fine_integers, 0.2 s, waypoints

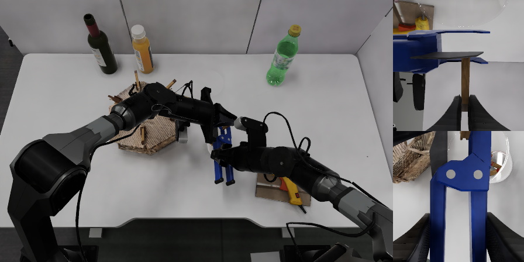R 258 -79 138, 34 52 -78, 3 -84 -54, 47. L 337 -94 183, 6 -85 -53, 100 7 0, 6. Camera -5 -8 859, 42 0 -91, 1 -100 0
25752,-7852,13787,-25301,941,-4572,4661,33658,-9424,18273,15394,16495,-8540,596

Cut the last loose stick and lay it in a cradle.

25752,-7852,13787,-25301,941,-4572,4640,34299,-9736,19260,15451,16413,-8538,0
